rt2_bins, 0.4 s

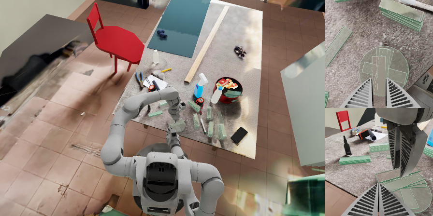R 418 -42 64, 83 17 -53, 21 -98 0, 0. L 488 -82 71, 6 -11 -99, -84 -54 1, 26. Camera -161 -2 1323, 52 2 -85, 7 -100 2

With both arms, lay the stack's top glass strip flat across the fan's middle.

0 128 128 128 128 128 128 255 128 120 128 128 127 129 221
